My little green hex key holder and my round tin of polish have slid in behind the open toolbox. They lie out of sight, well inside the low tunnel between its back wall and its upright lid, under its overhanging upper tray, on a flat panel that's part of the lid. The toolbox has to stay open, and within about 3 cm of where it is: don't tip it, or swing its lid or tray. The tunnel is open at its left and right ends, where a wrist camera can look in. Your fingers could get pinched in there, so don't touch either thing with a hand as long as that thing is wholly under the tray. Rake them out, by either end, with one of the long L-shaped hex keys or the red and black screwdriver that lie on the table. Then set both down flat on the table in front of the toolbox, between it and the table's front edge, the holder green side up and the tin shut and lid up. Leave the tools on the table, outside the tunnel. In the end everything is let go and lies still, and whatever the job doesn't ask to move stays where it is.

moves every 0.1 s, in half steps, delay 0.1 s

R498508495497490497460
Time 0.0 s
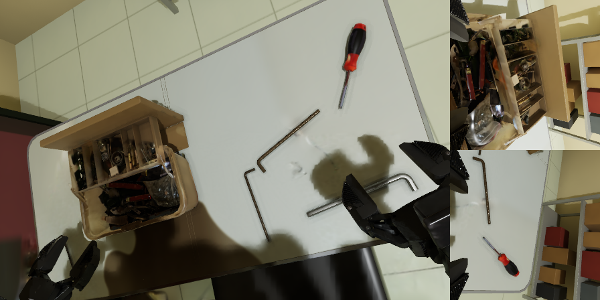C567 R509636261457557570586501551083e539595134 L353635221504557582600500495082e390599097

R493516489496482494460
R491538478492462487460e590446535
R482556466486442480466e616434561
R481572457481432475482
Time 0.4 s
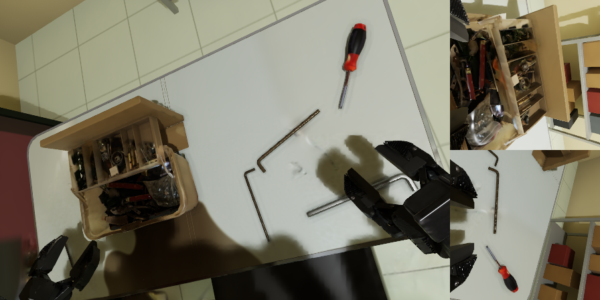C567 R505644256444567548563497578037e555587145 L353635221504557582600500495082e390599097

R478572459483430475491
R478574454486428474500
R480574455489426471500
R476574452491426470500
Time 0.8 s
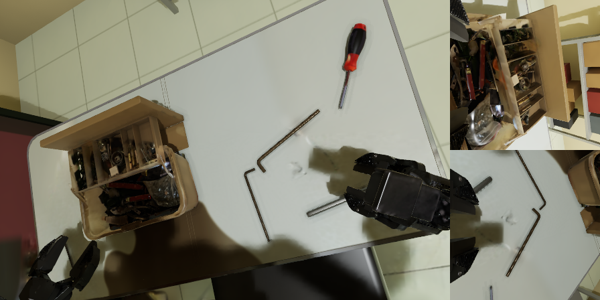C567 R501656248443581515520496598031e570578165 L353635221504557582600500495082e390599097

R476574452496424469500
R478574452497428472500
R481572457499432472500
R489558471500456483500
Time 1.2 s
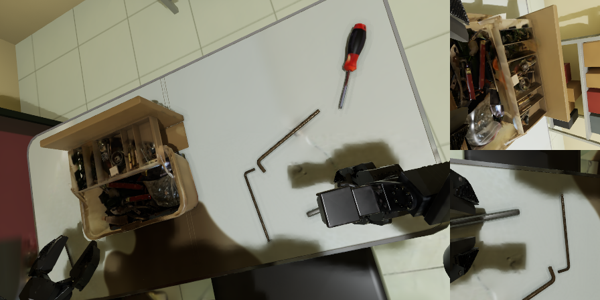C567 R497671240462592489467498594031e576570194 L353635221504557582600500495082e390599097

R498544482498480493500
R504526493498494495500
R505508498
hold
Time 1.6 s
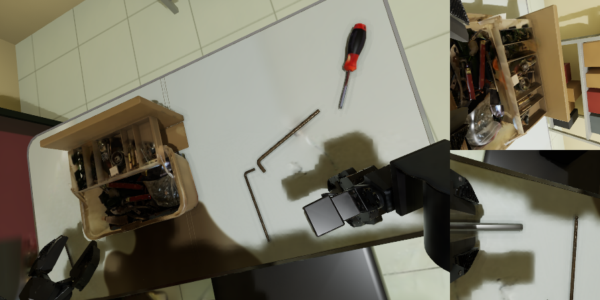C567 R496676238466593484458500591031e574563211 L353635221504557582600500495082e390599097

hold
hold
R500506500
R499508502
R501510503
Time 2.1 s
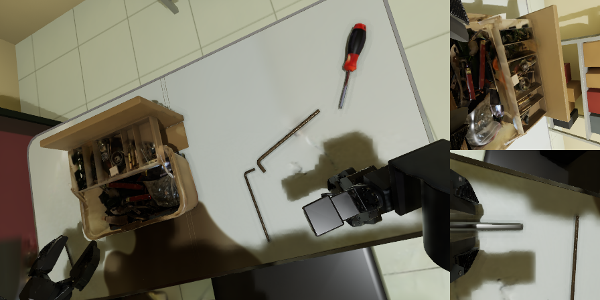C567 R496677239466593485458500591031e574563213 L353635221504557582600500495082e390599097

R502510501
R503510499
R503510497e497496509
R503512497
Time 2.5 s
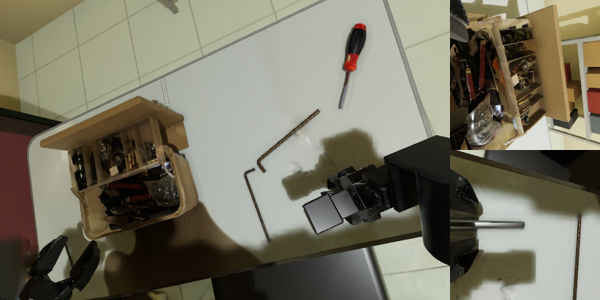C567 R496679238466593484458500591031e572561217 L353635221504557582600500495082e390599097

R502508501
R501506503
R499508502
R501510503
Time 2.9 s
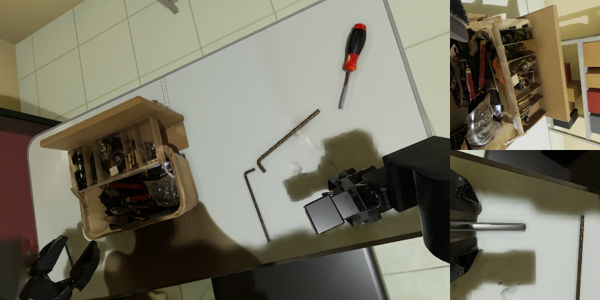C567 R496681238466593484458500591031e571560219 L353635221504557582600500495082e390599097

R502508501
R501506503
R499506502
R501506503
